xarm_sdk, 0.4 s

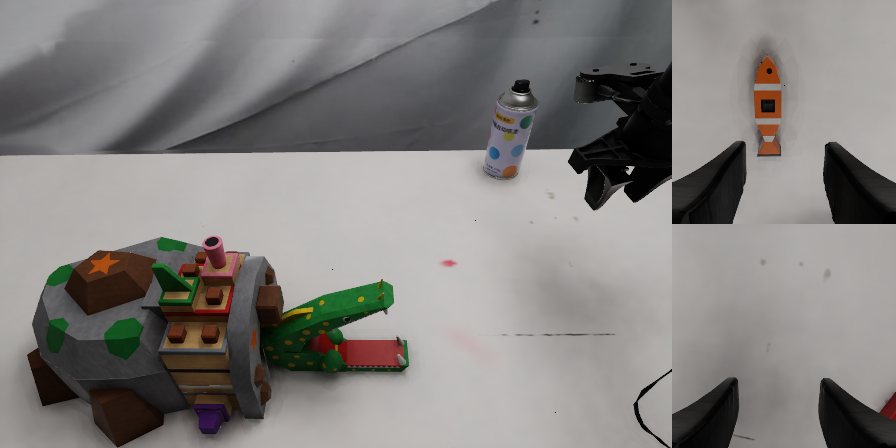R 439 -325 126, 14 3 -99, 22 -97 0, 45. L 226 481 77, 3 -2 -100, 98 21 2, 44. Camera 27 -15 471, 73 4 -68, 0 -100 -5
right.set_servo_cartesian([438.7, -324.9, 126.2, 179.8, -8.4, 12.9])
right.set_gripper_position(383)
left.set_servo_cartesian([225.7, 480.9, 77.0, 178.7, 1.2, 102.0])
left.set_gripper_position(373)

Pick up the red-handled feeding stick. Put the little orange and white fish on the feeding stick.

right.set_servo_cartesian([430.2, -382.6, 106.9, 180.2, -5.4, -0.8])
right.set_gripper_position(391)
left.set_servo_cartesian([213.2, 491.7, 55.2, 180.8, 0.0, 101.7])
left.set_gripper_position(370)
